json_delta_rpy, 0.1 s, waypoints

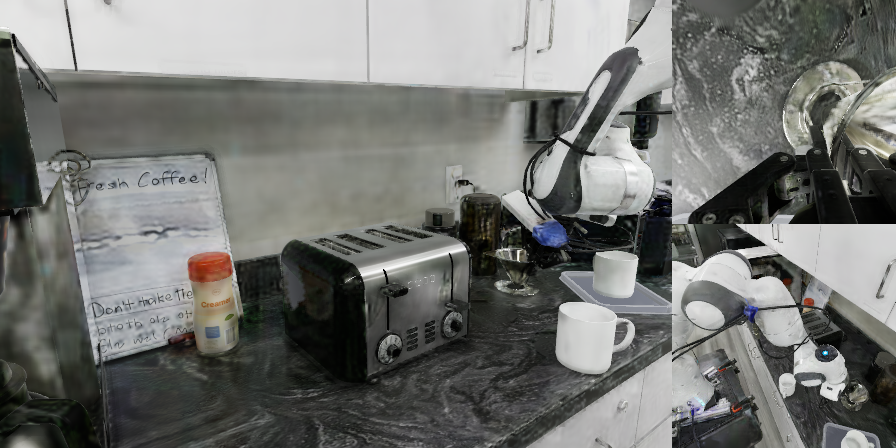R 571 -352 69, 40 -15 -90, 84 -33 43, 12. Camera 143 516 375, 78 -59 -21, -61 -79 -3

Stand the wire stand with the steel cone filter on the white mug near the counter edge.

{"arm": {"position": {"x": -30.0, "y": 21.4, "z": 68.4}, "rotation": {"roll": 0.1, "pitch": 0.4, "yaw": 5.4}, "grip": 0.00}}
